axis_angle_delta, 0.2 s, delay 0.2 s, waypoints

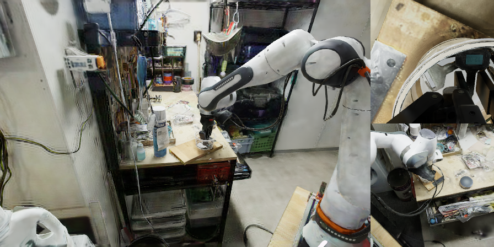R 577 -26 45, -3 7 -100, -25 97 8, 17. Camera 87 641 560, 62 -65 -44, -72 -70 1

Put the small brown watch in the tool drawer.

position: 0.6 0.2 -0.4; rotation: 0.82 -0.53 -0.20 0.6; gripper: 0.0
